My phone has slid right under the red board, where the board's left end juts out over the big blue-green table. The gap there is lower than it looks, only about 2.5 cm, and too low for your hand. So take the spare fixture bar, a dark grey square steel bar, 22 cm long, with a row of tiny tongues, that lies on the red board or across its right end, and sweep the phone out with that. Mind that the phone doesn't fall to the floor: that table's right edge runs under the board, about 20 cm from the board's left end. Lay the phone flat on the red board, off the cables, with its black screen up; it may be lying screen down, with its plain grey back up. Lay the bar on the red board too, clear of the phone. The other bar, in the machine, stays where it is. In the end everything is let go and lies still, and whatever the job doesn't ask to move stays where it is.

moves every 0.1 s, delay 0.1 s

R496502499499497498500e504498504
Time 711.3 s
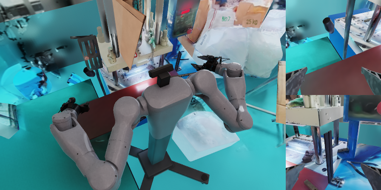C556 R584734473427525563566502576082e622725356 L409735390496559581600502503083e465694282

R486508496498489492500e514493514
R477517491496480484500e525486527
R472523486493473479500e531480540
R474526483492469476500e533476549
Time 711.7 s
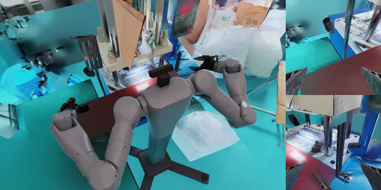C556 R576741468420544541544496590082e629720366 L409735390496559581600502503083e465694282

R481526482492469475500e529474554
R488523483492472476500e522475552
R494517487493478481500e514479544
R497510493496486488500e508486528
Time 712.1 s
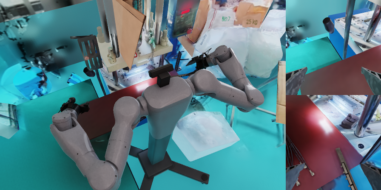C556 R572750462428569508509498600082e637713381 L409735390496559581600502503083e465694282

R499504498499494495500e503494512
hold
hold
hold
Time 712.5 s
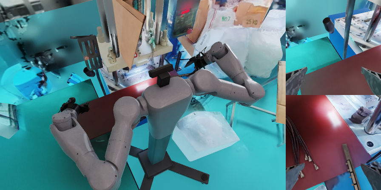C556 R571751461433574500500500600082e639710388 L409735390496559581600502503083e465694282

hold
R503503502e501499502
R510509509500497499500e502495511
R519516518500495498500e503490522
R527521525499493496500e503486531
R532524527499492495500e501484537
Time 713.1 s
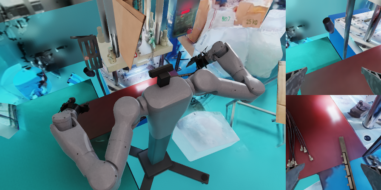C556 R577756466434575497495499600082e640707394 L409735390496559581600502503083e465694282

R533524528500492494500e499483537
R531522525500492493500e497485534
R526517520500493494500e496488528
R517510513500496496500e497492518
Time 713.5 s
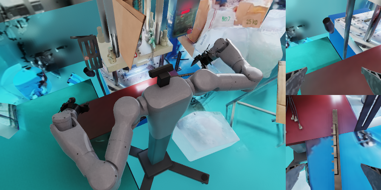C556 R590765476442581490483500599082e640702407 L409735390496559581600502503083e465694282

R506504505e499496507
hold
hold
hold
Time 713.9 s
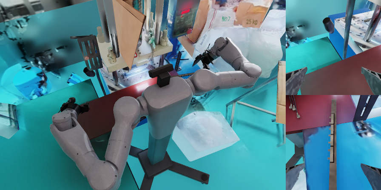C556 R593767478444582488480501598082e639700411 L409735390496559581600502503083e465694282

hold
R498505500500500500480
R497511500500500500480
R498510498500500500489
R498509498500500500479
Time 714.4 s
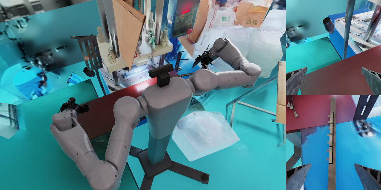C556 R592770478444582489481500598063e639700411 L409735390496559581600502503083e465694282

R498511499500500500479
R498511498500500500489
R499509499500500500490
R500509499499500500491
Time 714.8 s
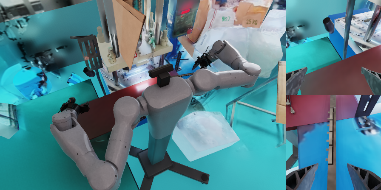C556 R591773478444582489481499598040e639699412 L409735390496559581600502503083e465694282

R500509499
R500506499
R500505500500500500495
R500505500500500500495
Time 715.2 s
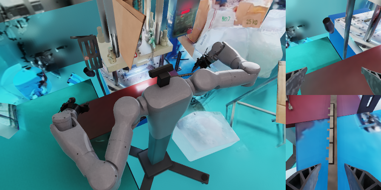C556 R591776478444582489481500598032e638699413 L409735390496559581600502503083e465694282

R500504499
R500501500500500500489
R501501500500500500489e500505498
R501501499500500500495
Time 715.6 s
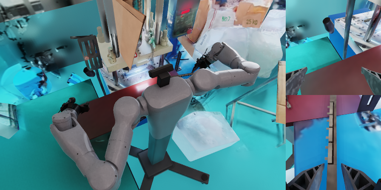C556 R591777478444582489481500598022e638699413 L409735390496559581600502503083e465694282

hold
hold
hold
R500501500500500500482
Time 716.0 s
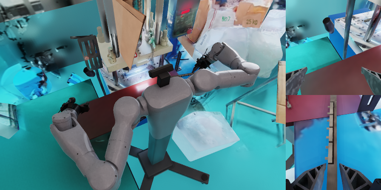C556 R591777478444582489481500598019e638700413 L409735390496559581600502503083e465694282

R500501500500500500482
R501500499500500500489
R500500500500500500489
R500501500500500500489
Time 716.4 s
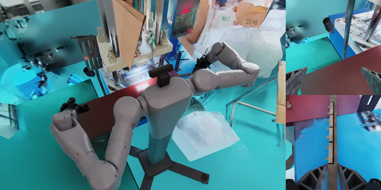C556 R591777478443582489481500598012e638700413 L409735390496559581600502503083e465694282

R500495500
R500488500
R499483501
R498484503
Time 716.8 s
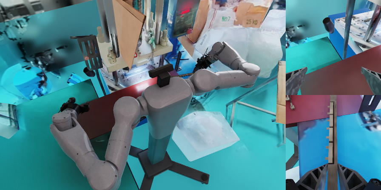C556 R592774477444582488481501598013e639701412 L409735390496559581600502503083e465694282

R498490503
R498495502
R498497502
R498497502
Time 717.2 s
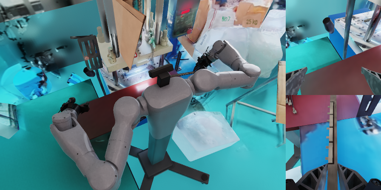C556 R592773477444582489481501598013e639701411 L409735390496559581600502503083e465694282

R498497502
R498497502
R498497502
R498498501
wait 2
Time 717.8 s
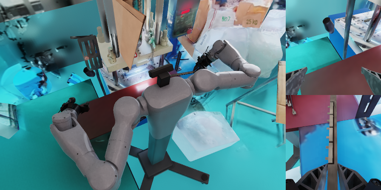C556 R591772478444582489481500598013e639701411 L409735390496559581600502503083e465694282

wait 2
R495499497e500501499
R483499490499499500490e501503495
R469500479498498500490e501506491
R456498470e502509486
R450495463499497500490e502511483
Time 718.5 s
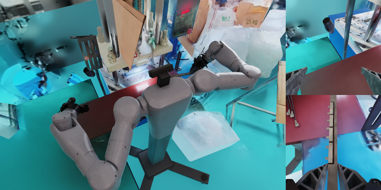C556 R582771472444582487480501598013e639703408 L409735390496559581600502503083e465694282

R450493460500496500490e501511484
R454491463502497501490e500511485
R464491469502497501490e500509487
R478494480e500506492
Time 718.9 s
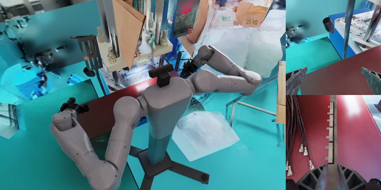C556 R563768458444582486476501597013e640706403 L409735390496559581600502503083e465694282

R492498492e500503497
R499501498
R501502500
hold
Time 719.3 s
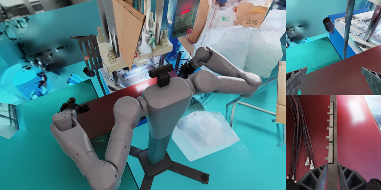C556 R559767454444582485475500597013e639707402 L409735390496559581600502503083e465694282

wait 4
R497499501e500499502
R488496503501499501490e500494511
R474490505502497502490e499488522
R463487504503495503490e497482533
R454486501503493503490e493477542
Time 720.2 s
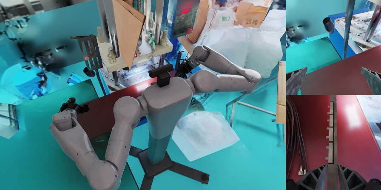C556 R552765456442580487474497596013e639704407 L409735390496559581600502503083e465694282

R448487496502492502490e487473549
R443488490501491502490e481471553
R442492482500491501490e474471554
R444498473498492499490e468472553
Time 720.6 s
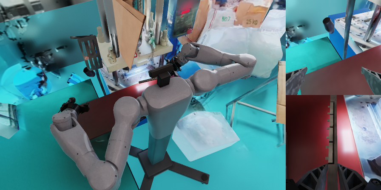C556 R530759455439578484467493594013e633694426 L409735390496559581600502503083e465694282

R449501469498492498490e462472550
R456504468500492497490e459474545
R464509465499493495490e458479538
R472511464498494494490e459483532
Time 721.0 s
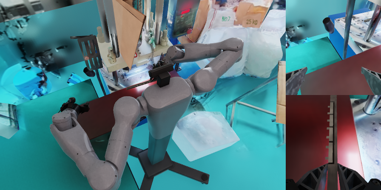C556 R510760444442579478460496591012e619684444 L409735390496559581600502503083e465694282

R479510469499495495490e464487524
R486508476500495496490e472490517
R493506484500497498490e483494510
R497502493e493498504
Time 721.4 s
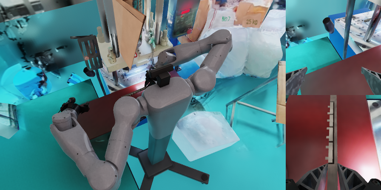C556 R502763434448582474455500589013e607679453 L409735390496559581600502503083e465694282

R500500497
hold
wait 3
L503502505501502500500e496502501
L513506518503508498500e485506504
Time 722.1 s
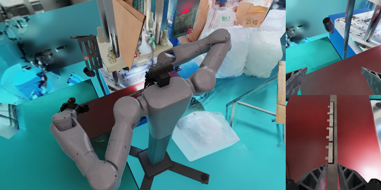C556 R502764433449582474454500589013e605679454 L409735390497558581600502502083e463695282

L527511534506516497500e470511510
L541515546507523496500e458515517
L555518551507529495500e449516525
L566519549507533496500e445513533
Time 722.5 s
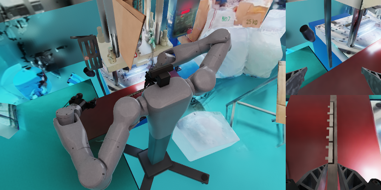C556 R502764433449582474454500589013e606679454 L422740405521551583597499477083e451698287

L572521540506535497500e445508539
L573523527504535498500e448502544
L567524513502534500500e454496546
L557524501500531502500e462491544
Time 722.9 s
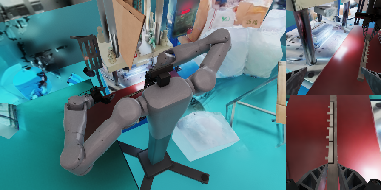C556 R502764433449582474454500589013e606679454 L451749419561543567574499433083e431701302

L543522493498526503500e471488539
L529518490498519503500e480489530
L515511493499511502500e489492518
L505505496499505501500e495497508
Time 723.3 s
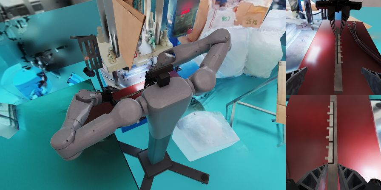C556 R502764433449582474454500589013e606679454 L467757416577546543549500413083e420698316

L500502499
hold
hold
hold
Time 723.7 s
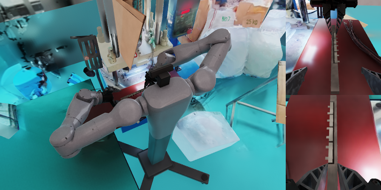C556 R502764433449582474454500589013e606679454 L468758416578547541546500411083e418697318

L504503502501500499479
L509507504501500499479
L510508503499500499488
L510507502499500499476
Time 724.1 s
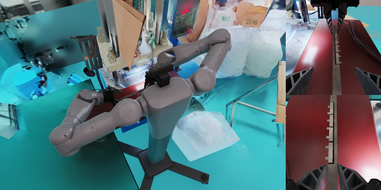C556 R502764433449582474454500589013e605679454 L470759417578546542547501412063e417696320

L510507502500501499478
Re496495501 L511506502500501498488
Re496494501 L508505501
L506505501500500499489
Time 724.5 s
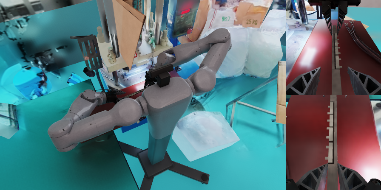C556 R502764433449582473454500589013e605678454 L473762418579545542546500411041e415694325

L506504502500500500490
L507504502499500500494
L506503501
L503502499500500499487
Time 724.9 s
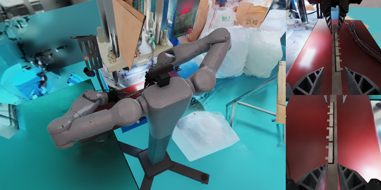C556 R502764433449582474454500589013e605677454 L475763420579545542547501412031e414693327

L502500499500500499488
L501500499499500500493
hold
hold
